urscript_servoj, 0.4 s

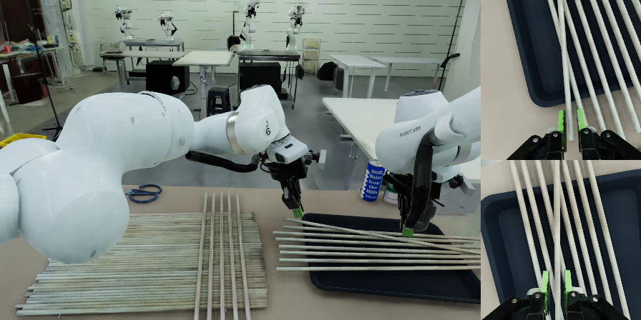R joints 8 2 -8 -128 -12 125 113, 513 -436 70, -4 -17 -98, -97 25 0, 18. L joints -39 51 1 -55 -24 113 74, 579 -174 71, -11 -37 -92, -97 26 1, 17. Camera -89 -15 554, 89 0 -45, 1 -100 2
servoj([0.1368, 0.0262, -0.1406, -2.2314, -0.2122, 2.1873, 1.9792]) # right
rq_move(202) # right
servoj([-0.6867, 0.8852, 0.0160, -0.9616, -0.4139, 1.9802, 1.2841]) # left
rq_move(202) # left

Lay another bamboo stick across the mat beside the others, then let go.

servoj([0.1353, 0.0608, -0.1406, -2.2570, -0.2159, 2.2480, 1.9908]) # right
rq_move(204) # right
servoj([-0.6838, 0.9038, 0.0075, -0.9905, -0.4161, 2.0290, 1.3008]) # left
rq_move(204) # left
